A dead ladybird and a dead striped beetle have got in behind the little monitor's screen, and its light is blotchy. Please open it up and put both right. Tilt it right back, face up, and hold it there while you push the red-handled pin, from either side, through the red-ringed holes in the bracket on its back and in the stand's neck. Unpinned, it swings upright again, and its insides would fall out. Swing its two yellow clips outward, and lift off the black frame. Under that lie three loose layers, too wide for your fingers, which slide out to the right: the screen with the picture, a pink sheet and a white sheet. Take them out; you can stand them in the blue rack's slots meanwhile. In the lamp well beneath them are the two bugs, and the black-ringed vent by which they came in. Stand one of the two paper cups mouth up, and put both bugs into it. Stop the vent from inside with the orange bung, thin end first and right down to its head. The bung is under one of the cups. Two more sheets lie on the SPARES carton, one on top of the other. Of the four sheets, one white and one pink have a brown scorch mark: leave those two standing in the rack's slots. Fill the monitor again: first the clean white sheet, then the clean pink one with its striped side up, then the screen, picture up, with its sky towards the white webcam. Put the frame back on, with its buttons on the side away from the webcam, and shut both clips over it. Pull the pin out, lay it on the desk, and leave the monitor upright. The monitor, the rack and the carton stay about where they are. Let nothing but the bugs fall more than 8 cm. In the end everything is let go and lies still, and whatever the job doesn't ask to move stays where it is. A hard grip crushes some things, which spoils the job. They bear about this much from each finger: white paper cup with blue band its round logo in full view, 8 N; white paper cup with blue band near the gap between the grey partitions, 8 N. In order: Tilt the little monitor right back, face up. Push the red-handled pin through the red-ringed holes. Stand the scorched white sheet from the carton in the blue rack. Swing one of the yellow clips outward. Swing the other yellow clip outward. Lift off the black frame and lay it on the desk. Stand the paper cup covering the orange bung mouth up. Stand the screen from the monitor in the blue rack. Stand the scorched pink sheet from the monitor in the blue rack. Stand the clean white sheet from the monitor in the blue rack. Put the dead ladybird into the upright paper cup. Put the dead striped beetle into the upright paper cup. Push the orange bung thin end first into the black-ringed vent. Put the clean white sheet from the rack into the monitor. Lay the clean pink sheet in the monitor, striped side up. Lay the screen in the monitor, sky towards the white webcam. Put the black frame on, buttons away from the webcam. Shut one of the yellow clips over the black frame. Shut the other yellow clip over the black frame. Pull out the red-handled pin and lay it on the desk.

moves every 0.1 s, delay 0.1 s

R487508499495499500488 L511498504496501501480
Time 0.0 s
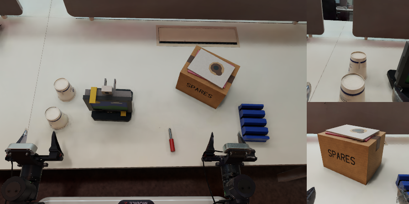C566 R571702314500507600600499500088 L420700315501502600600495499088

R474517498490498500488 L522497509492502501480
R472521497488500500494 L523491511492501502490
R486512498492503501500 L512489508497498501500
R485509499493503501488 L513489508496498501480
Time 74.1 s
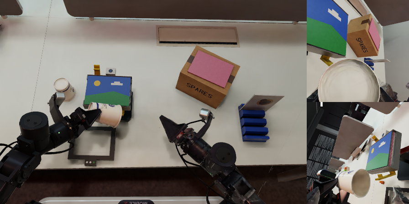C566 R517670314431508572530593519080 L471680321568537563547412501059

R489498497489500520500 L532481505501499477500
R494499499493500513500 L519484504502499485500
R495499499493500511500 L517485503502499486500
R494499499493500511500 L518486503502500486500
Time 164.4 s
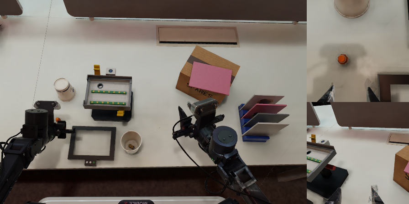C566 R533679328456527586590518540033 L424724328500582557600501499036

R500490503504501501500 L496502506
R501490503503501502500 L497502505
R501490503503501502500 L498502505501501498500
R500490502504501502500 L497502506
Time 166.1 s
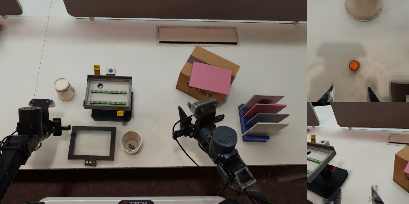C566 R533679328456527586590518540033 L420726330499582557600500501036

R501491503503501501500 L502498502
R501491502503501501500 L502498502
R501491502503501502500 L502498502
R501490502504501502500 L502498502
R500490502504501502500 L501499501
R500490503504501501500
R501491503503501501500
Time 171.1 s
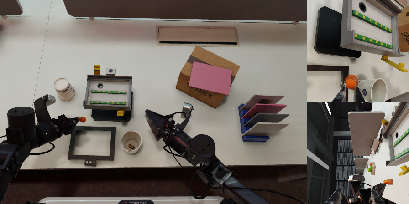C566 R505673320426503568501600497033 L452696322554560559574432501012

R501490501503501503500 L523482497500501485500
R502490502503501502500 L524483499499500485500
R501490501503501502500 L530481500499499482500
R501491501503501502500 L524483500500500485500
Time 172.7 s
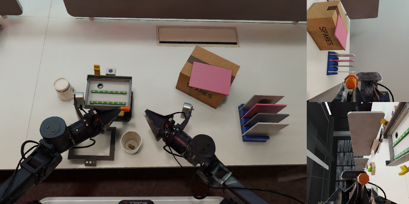C566 R505673320426503568501600496033 L487676323580512559514401500012

R501490501503501502500 L511491503500499492500
R502490502504501502500 L509491503500499494500
R502490502504501502500 L507493503500499495500
R501490501503501502500 L507493502501499495500
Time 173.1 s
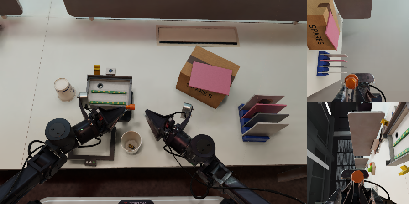C566 R505673320426503568501600496033 L491675324581506559507400501012

R501490501503501502500 L507491502501499494500
R501490501503501502500 L507492502501499494500
R501490501503501502500 L505495502500499496500
R501490501503501502500 L502497502
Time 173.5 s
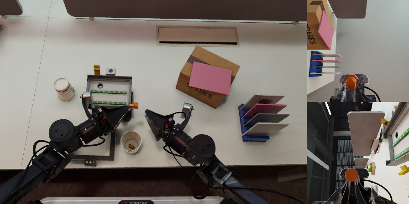C566 R505673320426503568501600496033 L494673324581501559501400500012

R501491501503501502500 L501497501
R501493501503501502500 L500497501
R501496501 L500497502
R500497500 L500497501
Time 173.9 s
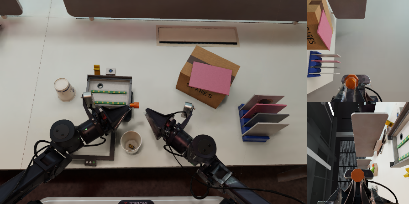C566 R505670320427500568499600499033 L494673324581501559501400501012

L501497501
L501497501
L500497501
L500497501
L500497501
L500497501
L501497501
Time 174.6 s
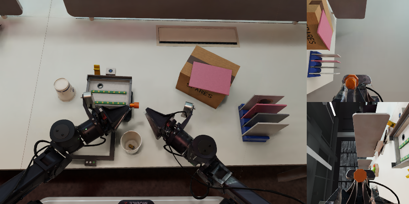C566 R505670320427499569498600500033 L494673324581501559501400501012

L501497501
L500497501
R494502505 L500497501
R489503509 L500497501
R487502510500499501500 L500497501
R490498508 L501497501
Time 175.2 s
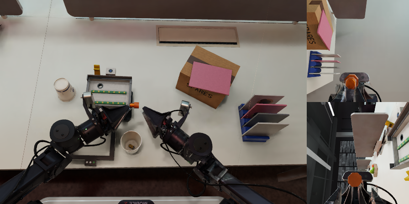C566 R502672322427500568499600499033 L494673324581501559501400501012

R492496506 L501497501
R493496505 L500497501
R494497505 L500497501
R494498506 L500497501
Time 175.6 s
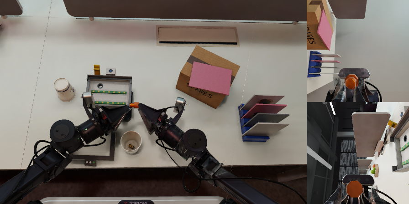C566 R499672325427499568498600500033 L494673324581501559501400501012

R494497506 L500497501
R495497505 L501497501
R497497503 L501497501
R499498501 L500498501
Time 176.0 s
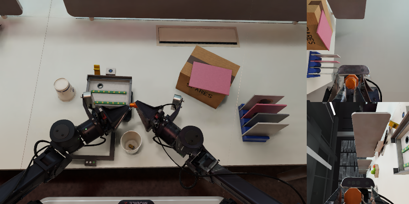C566 R498671326427499568498600500033 L494673325580501559501400501012

R499498500500500501492 L500498501
R499498501500500501492 L500498501
R500498501500500501484 L500498500
R500499501499500500484 L501498500
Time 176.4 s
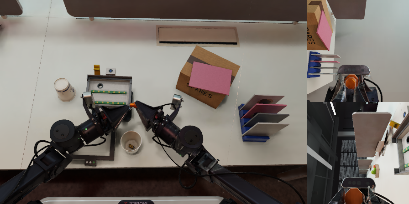C566 R497671326427498568498600500023 L494673325580501559500400501012

R500499500499500500487 L500498500
R500501500499500500489 L500498501
R500501501499500500493 L500498500
R500500500499500500493 L501498500
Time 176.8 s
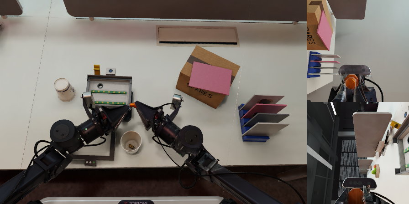C566 R497671326427498568498600500017 L494673325580501560500400501012

R500500500499500500493 L501498500
L500498500
L500498501
L500498501
L501497500
L501498500
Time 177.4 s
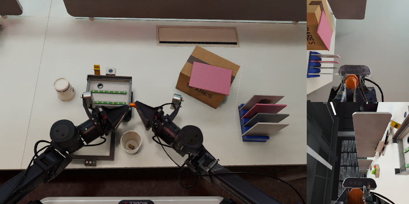C566 R497671326427498568498600500017 L494673325580501560500400501012

L500498500
L500497500
L500498500
L500498500
L500498500
L501498500
L501497500
L500498500501500500519
L500498500501500500519
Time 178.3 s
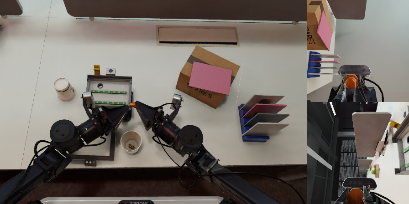C566 R497671326427499568498600499017 L494673325580501560500400501018

L500498500501500500511
hold
hold
hold
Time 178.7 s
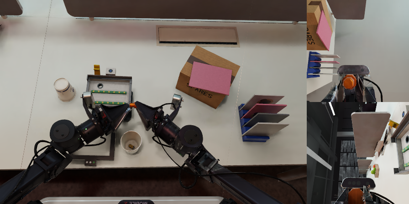C566 R497671326427500568498600499017 L494672325580501560500400501029

hold
hold
L488500492
L476500483
L477504484
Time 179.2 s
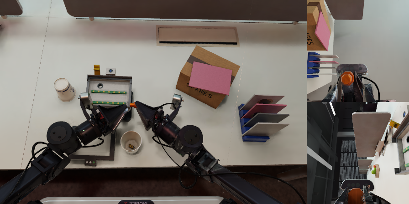C566 R497671326427499568498600499017 L491671323580499560499400499029

L481510488500501505500
L480513491501501509500
L479512493505501514500
L479513496508502518500
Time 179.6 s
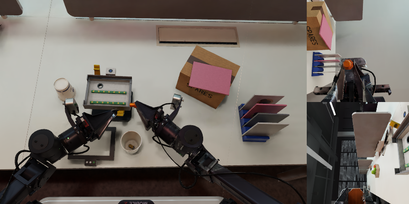C566 R497671326427499568498600499017 L481671318580502560507400493029

R494503506503498493490 L481512498509502519505
R489507511507495486490 L483510498510502518505
R485510512508493481490 L484510499510502517500
R485512511508493480490 L484509499510501517500
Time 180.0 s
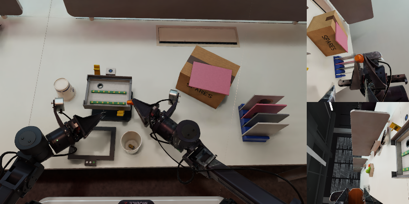C566 R494671329425502566508600505017 L474673318579510561526405482034

R485512511509493480490 L484508499509501517500
R486513512509494479490 L483508499509502517500
R486513512509494479490 L483509499509502517505
R486512512508493480490 L484509498509502516505
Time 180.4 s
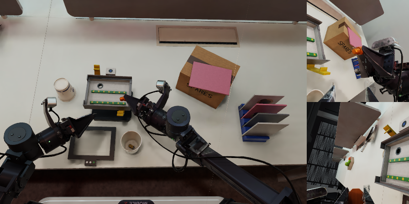C566 R488674334422513561531593519017 L467674318576518563545416470035

R486512512508493480490 L484509498510502516500
R487513512508493479490 L484508499510502516500
R487513511508493479490 L483508499509502517500
R487513511508493479490 L483507498509502516500
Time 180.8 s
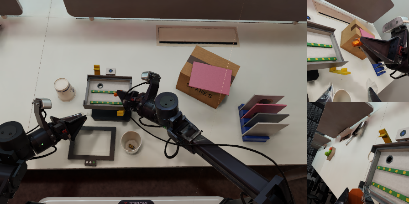C566 R482678340422527557552578535017 L459675319571526566562434458038

R487513511508494480490 L484508498509502516505
R487513511508494480490 L484508498509502516505
R487513511508494479490 L484507498509502516505
R488513512509494479490 L484507498509502516500
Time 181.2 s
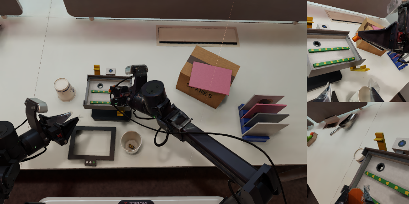C566 R477681344425537555564561546017 L453677319566530569573452451043

R488513511508494479490 L484507498509502516500
R488513512508494479490 L484507498509502516500
R489513511508494479490 L484507498509502515500
R489513511508494479490 L484506499509502515500
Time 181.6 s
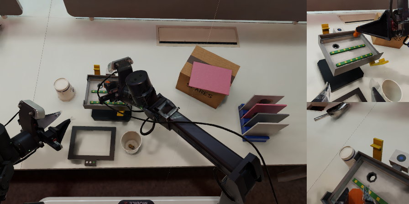C566 R471684349432548555573538558017 L446678319559534573580476446045

R489513511508494479490 L484506499509503515505
R489513511508493479490 L484507498509503515505
R491516510504494481490 L492505497505502509500
R493518508501496484490 L500504497501502503500
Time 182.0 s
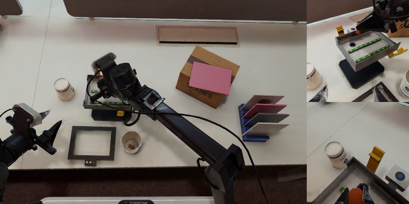C566 R464688355441558556573510568017 L439678319553535577582501443050

R497516504499498488490 L502506498
R499514501497499492490 L501506499497501499500
R499511500496499495490 L501506499497501499500
R499511500496500496490 L501506498497501499500
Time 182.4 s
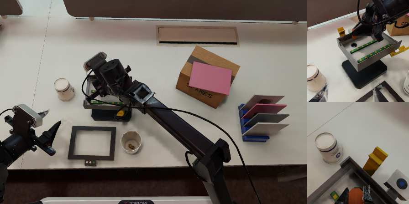C566 R463692357446564554572503569017 L439678319553535577582502443050

R500511500496500497490 L502505498497501499500
R500511500496500497490 L502504498497501498500
R500510500495500497490 L502504498
R500510499495500497490 L502504498
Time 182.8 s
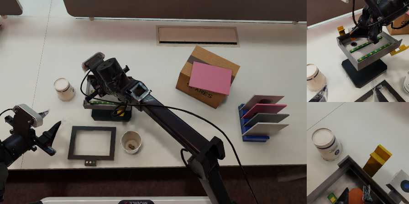C566 R462695358448568552572502569017 L439678319553536577582502443050

R501507498496500498490 L502504498
R501504497 L502504498
R501502497 L502504498
R501502498 L502504498
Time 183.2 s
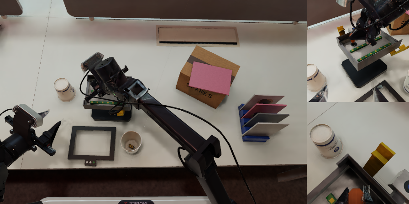C566 R461697358449570550572502569017 L439678319553536577582502442050

R501502498 L501504498
R501502498 L500503499
R502502498
R502502498
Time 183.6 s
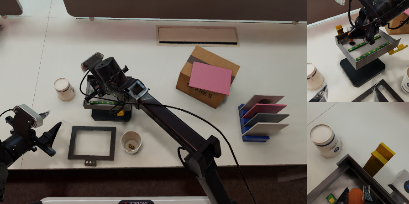C566 R461697358449570550572502569017 L439679319554536576581501442050

R501502498
R501502498
R501501498
R501502498
R501502498
R501504498
R502506497498500499490
R502506498
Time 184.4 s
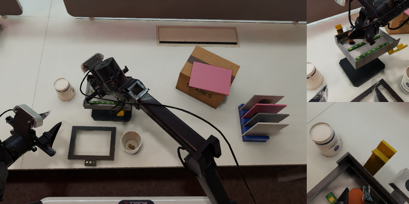C566 R462698357450571549572502569017 L439679318554537576581500442050

R502505498
R501506498498500499490
R501504499
R501506499498500499490
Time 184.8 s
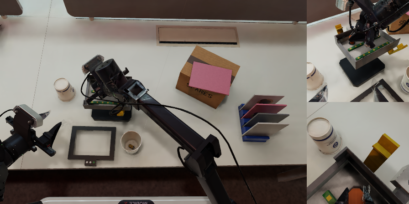C566 R462700357451572549572502569017 L439679318554537576581500442050

R500509499
R500508498
R500507498498500499490
R501508499
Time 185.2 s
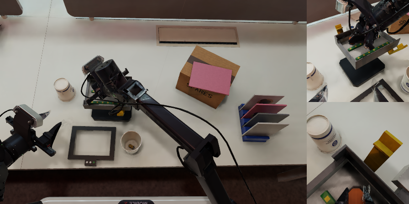C566 R462702357451573548572502569017 L439679318554537576581500442050

R501508499498501499490
R501505499
R501504499
R501504499
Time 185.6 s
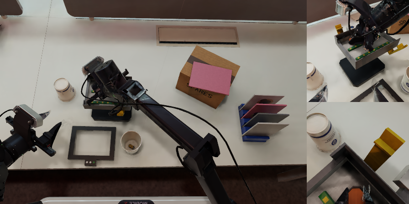C566 R462703357452573548572502569017 L439679318554537576581500442050

R501504499
R502504499
R502504499
R502504499
R501504499
R502504499
R502503499
R501504499
R501504499
R502504499
R501502499499500499514
R500500499500500500511
R500500499500500500507
hold
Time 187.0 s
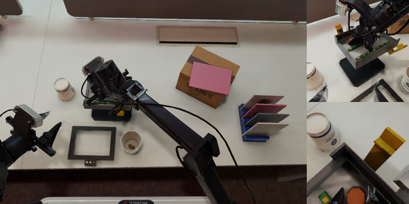C566 R462704357452574548572503569027 L439679318554537576581500442050

R501484499
R502471498
R507459493503500502500
R512458488505500503500
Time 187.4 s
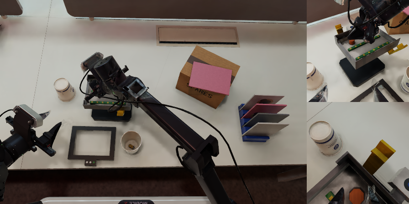C566 R462694357450571549572503569027 L439679318554537576581500442050

R523468485503499501500
R530476484502498499500
R527487487501498498500
R529495489500498496500
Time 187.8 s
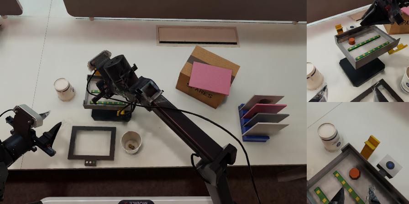C566 R472685352450570551571500570027 L439679318554537576581500442050

R532498488499497495500
R535499485498496495500
R523498490498497497500
R523500490498497496500
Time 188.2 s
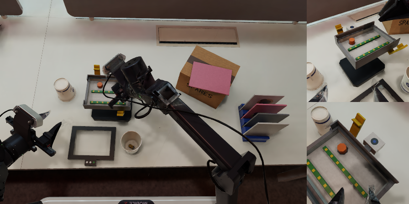C566 R484685349453574549570497571027 L439679318554537576581500442050

R529502486497496495500
R536501483497496494500
R524499490499498496500
R523501489498497495500
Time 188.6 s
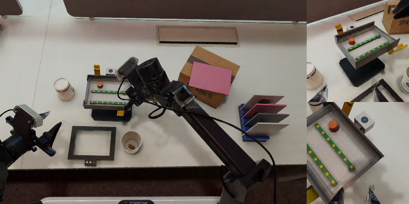C566 R495685345456577546568495573027 L439679318554537576581500442050

R529503486497496494500
R537502484497496494500
R524500489498497496500
R522502488497497496500
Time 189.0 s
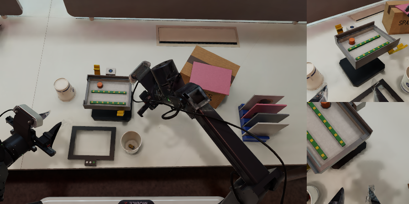C566 R505685342460581543565492576027 L439679318554537576581500442050

R528504485496496495500
R537502484496496493500
R537502484496495492500
R536504483495494491500
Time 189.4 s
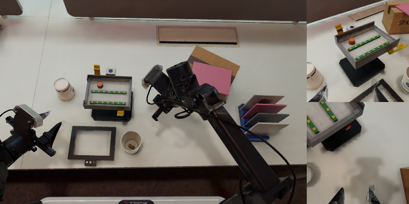C566 R518686338465585539561489578027 L439679318554537576581500442050

R536505482495494491500
R537505483495494490500
R537504483494493490500
R537505483494493489500
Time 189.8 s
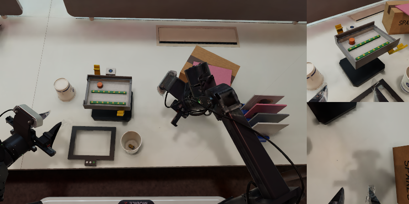C566 R532687333474591533555486583027 L439679318554537576581500442050

R537504483494493488500
R538503484494493488500
R537503485494493488500
R537503484494493488500
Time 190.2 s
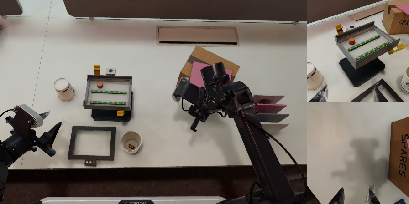C566 R545688330484595527547484587027 L439679318554537576581500442050

R537503483494493487500
R537503484493493488500
R538504484493493488500
R538504484493493487500
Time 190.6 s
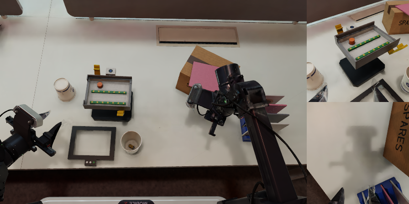C566 R560690326498598520537482591027 L439679318554537576581500442050

R533503485493493488500
R534504486493493488500
R537505487492493487500
R531504489493494488500
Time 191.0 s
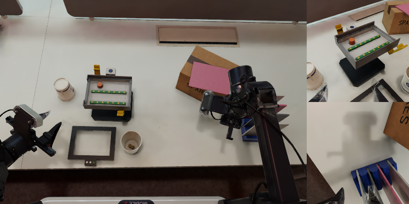C566 R574691323513598515528482594027 L439679318554537576581500442050

R531504491493493488500
R535506492492492487500
R531505494493494488500
R529505496493493488500
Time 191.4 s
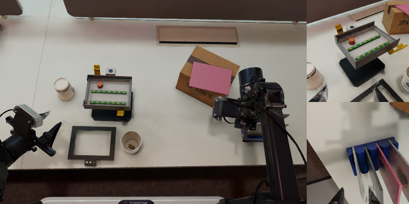C566 R585692321525596511519484597027 L439679318554537576581500442050

R528505497493493488500
R528505497493494488500
R517503497495496492500
R514503497495497494500
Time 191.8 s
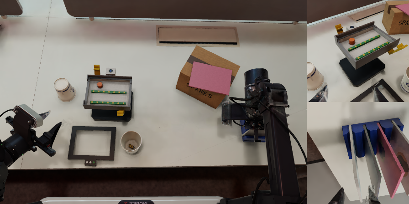C566 R595693321538592508510487599027 L439679318554537576581500442050

R513503497495497494500
R514504497495497494500
R512503497496497495500
R511503497496498496500
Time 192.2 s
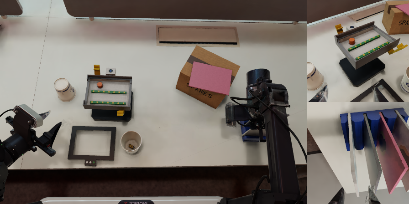C566 R599694322544590507506489599027 L439679318554537576581500442050

R509502496496498496500
R509502496496498496500
R509503496496498496500
R507502496496499496500
